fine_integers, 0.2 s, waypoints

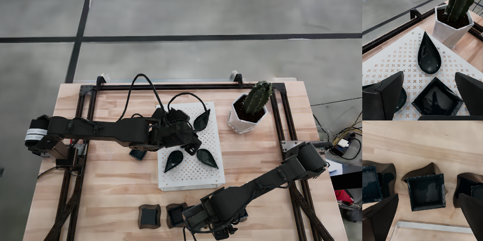R -205 -84 103, -17 0 -99, -19 98 4, 72. L 75 -8 229, 49 -55 -68, -69 -71 8, 60. Camera -191 22 914, 39 -1 -92, -2 -100 0
-20508,-8375,10256,2865,-29606,-310,7162,7509,-834,22870,24078,-9258,10007,6016

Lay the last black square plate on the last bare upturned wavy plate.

-23117,-9944,15136,267,-29629,-1210,7267,7523,-800,22881,24218,-9230,10006,6025
